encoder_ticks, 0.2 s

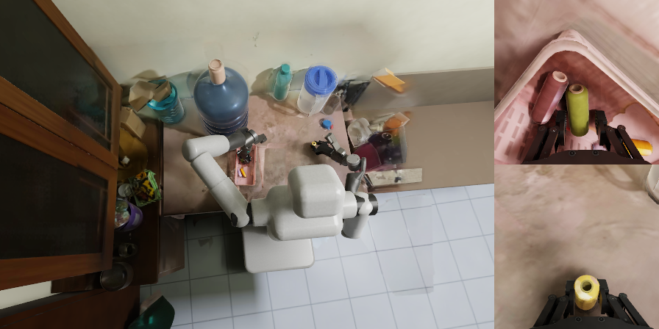R joints -17 11 16 -111 -13 26 58, 398 -206 53, 65 53 -54, 64 -77 1, 23. L joints -102 33 135 -101 -105 56 7, 346 195 23, -7 10 -99, -83 -56 0, 31. Camera -104 215 1419, 29 -3 -96, -8 -100 0
1854,2177,2229,785,1903,2346,2704,23,884,2422,3587,903,857,2688,2128,31

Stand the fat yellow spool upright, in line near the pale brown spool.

1852,2176,2228,789,1903,2339,2702,37,886,2421,3587,904,867,2687,2123,8
